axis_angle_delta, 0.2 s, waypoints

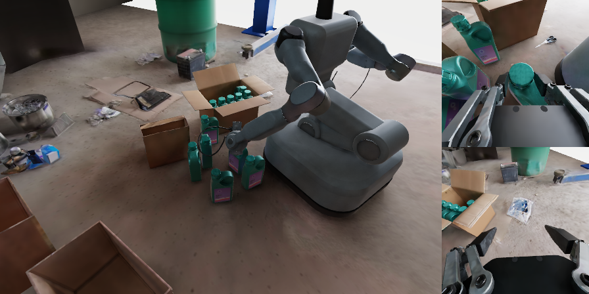R 297 -337 361, 78 20 -59, 25 -97 -1, 101. L 72 421 212, 60 -48 -65, -62 -78 0, 48. Camera -709 1080 1105, 60 -43 -68, -58 -81 0

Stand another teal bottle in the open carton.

left position: 0.3 -0.2 3.0; gripper: 0.4
